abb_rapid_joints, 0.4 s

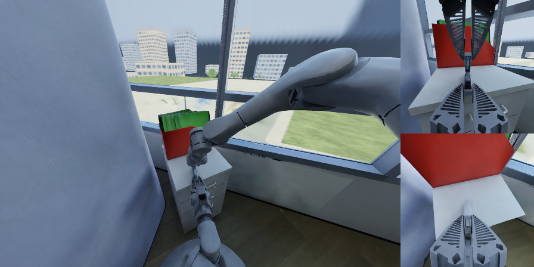R joints 59 -12 -129 -110 159 8 -51, 532 51 102, 46 8 -88, 18 -98 0, 22. L joints 73 -6 33 -87 10 -11 43, 497 44 14, 96 17 -20, 18 -98 0, 26. Base. Camera 50 25 638, 84 0 -54, 0 -100 1
T_ROB_R: MoveAbsJ [59.2,-12.4,-129.4,-110.1,159.1,8.0,-50.6], vmax, fine, tool0;
T_ROB_R: g_MoveTo 22.0;
T_ROB_L: MoveAbsJ [73.4,-5.7,32.6,-86.7,9.5,-11.4,43.1], vmax, fine, tool0;
T_ROB_L: g_MoveTo 26.0;
Set_base [0.0,0.0,0.0];

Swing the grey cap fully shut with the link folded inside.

T_ROB_R: MoveAbsJ [59.2,-12.3,-129.6,-110.3,158.4,9.0,-50.5], vmax, fine, tool0;
T_ROB_R: g_MoveTo 38.5;
T_ROB_L: MoveAbsJ [73.4,-5.7,32.5,-86.8,9.5,-11.2,43.0], vmax, fine, tool0;
T_ROB_L: g_MoveTo 15.5;
Set_base [0.0,-0.1,0.0];
